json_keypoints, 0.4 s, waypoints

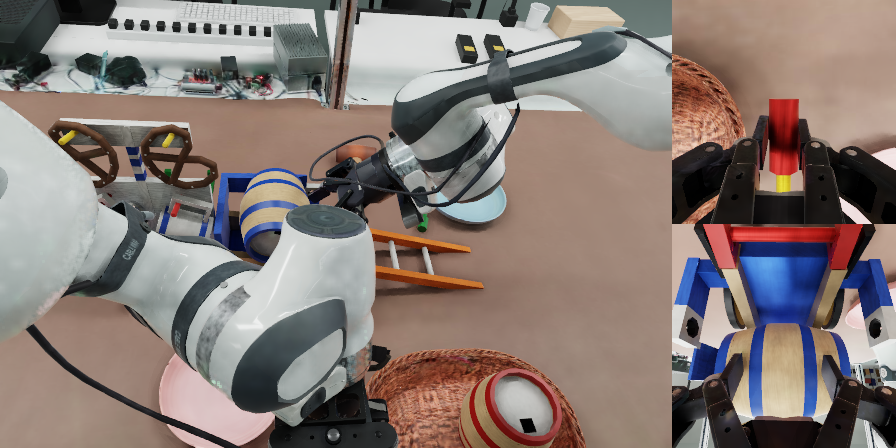R 419 117 165, 0 75 -66, -100 0 0, 74. L 45 111 130, -29 -9 -95, 1 99 -10, 22. Camera -107 182 745, 65 -14 -75, -9 -99 10
{"right": {"points": [419.2, 26.7, 244.1, 466.6, 116.7, 164.8, 372.2, 116.8, 164.7]}, "left": {"points": [79.5, 121.7, 244.0, 45.4, 131.6, 127.5, 44.9, 89.5, 131.7]}}

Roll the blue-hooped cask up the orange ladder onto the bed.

{"right": {"points": [417.2, 32.0, 242.7, 465.3, 121.0, 162.8, 371.5, 122.3, 163.0]}, "left": {"points": [79.5, 121.7, 244.0, 45.3, 120.5, 128.6, 45.1, 100.6, 130.6]}}
